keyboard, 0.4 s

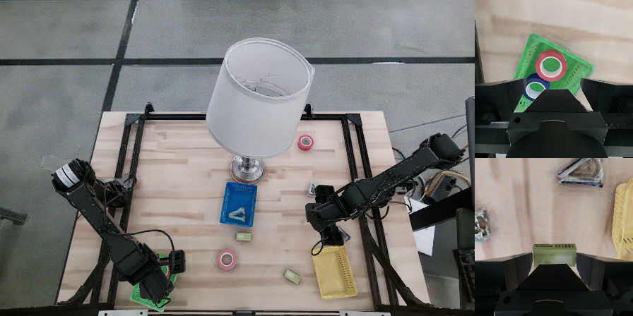R 263 964 221, -18 98 0, 1 0 -100, 51. L -255 955 71, 0 100 -2, 99 1 15, 78. Camera 1052, -1 91 42, 100 1 0

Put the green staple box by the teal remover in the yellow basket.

R> d6 r5 s21 q1 x41
